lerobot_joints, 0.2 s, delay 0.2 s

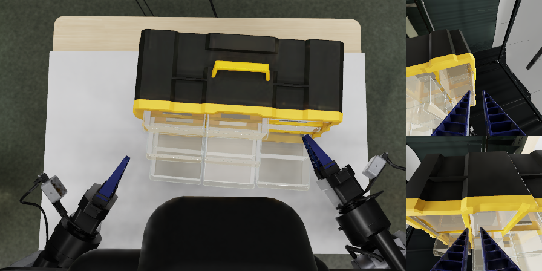R joints 13 -51 41 -86 -29 -54 2, 290 -221 197, 88 47 0, 0 0 -100, 21. L joints 14 52 -55 -99 36 -67 28, 233 145 283, 83 -49 28, -31 2 95, 22. Camera 134 -5 1233, 16 0 -99, 0 -100 0
{"right_j1.pos": 13.0, "right_j2.pos": -51.3, "right_j3.pos": 40.8, "right_j4.pos": -86.0, "right_j5.pos": -28.8, "right_j6.pos": -54.1, "right_j7.pos": 1.8, "right_grip.pos": 20, "left_j1.pos": 14.3, "left_j2.pos": 51.5, "left_j3.pos": -55.1, "left_j4.pos": -98.7, "left_j5.pos": 35.9, "left_j6.pos": -66.7, "left_j7.pos": 27.9, "left_grip.pos": 21}

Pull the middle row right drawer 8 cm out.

{"right_j1.pos": 11.0, "right_j2.pos": -51.1, "right_j3.pos": 40.7, "right_j4.pos": -84.8, "right_j5.pos": -28.9, "right_j6.pos": -53.4, "right_j7.pos": 2.9, "right_grip.pos": 0, "left_j1.pos": 14.3, "left_j2.pos": 51.5, "left_j3.pos": -55.1, "left_j4.pos": -98.7, "left_j5.pos": 35.9, "left_j6.pos": -66.7, "left_j7.pos": 27.9, "left_grip.pos": 22}
